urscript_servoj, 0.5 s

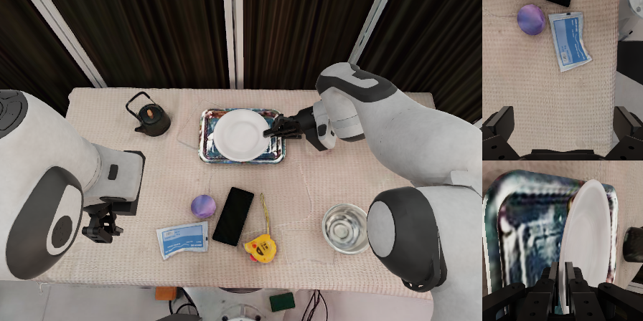R joints 0 48 5 -94 62 118 93, 637 -35 43, -7 81 -58, 0 58 82, 6. L joints 0 -40 1 -153 0 112 44, 330 254 311, -1 -1 -100, -100 -3 1, 85. Camera 206 21 881, 37 3 -93, 7 -100 0
servoj([0.0020, 0.8336, 0.0827, -1.6386, 1.0849, 2.0663, 1.6178]) # right
rq_move(238) # right
servoj([0.0087, -0.7054, 0.0141, -2.6680, -0.0032, 1.9533, 0.7680]) # left
rq_move(0) # left

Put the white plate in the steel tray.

servoj([0.0039, 0.8435, 0.0862, -1.6314, 1.0902, 2.0909, 1.5913]) # right
rq_move(188) # right
